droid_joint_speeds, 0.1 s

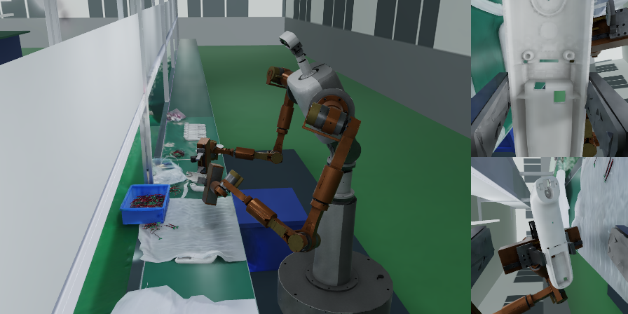R joints 137 -100 -62 -85 74 84 7, 641 -83 153, 25 97 -5, -1 -5 -100, 57. L joints 42 79 -64 -101 -70 45 -29, 603 48 139, 16 -96 -23, -23 -26 94, 34. Base. Camera 631 1771 868, -8 -94 -34, -100 8 0

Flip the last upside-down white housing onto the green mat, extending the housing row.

[0.00, 0.00, -0.01, 0.14, 0.09, -0.04, -0.06, 0.34, 0.45, 0.65, -0.13, -0.06, 0.32, -0.52, -0.32, 0.66, 0.000, 0.000, 0.00]
